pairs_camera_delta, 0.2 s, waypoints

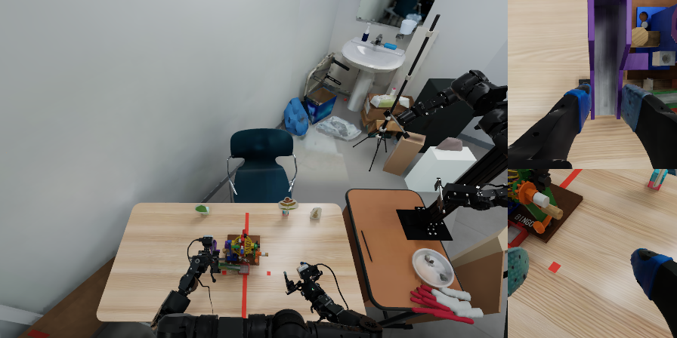R 166 416 1045, -42 -34 84, 88 -37 28, 75. L -191 403 1158, 9 19 98, 100 -1 -9, 23. Camera 1273, -1 -62 -78

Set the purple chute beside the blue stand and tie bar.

R: position x=+0 y=+0 z=+0 rotation rx=-0.1 ry=+0.0 rz=+0.0 grip=-1 | L: position x=+7 y=-1 z=+1 rotation rx=+0.4 ry=-0.3 rz=+0.9 grip=-23
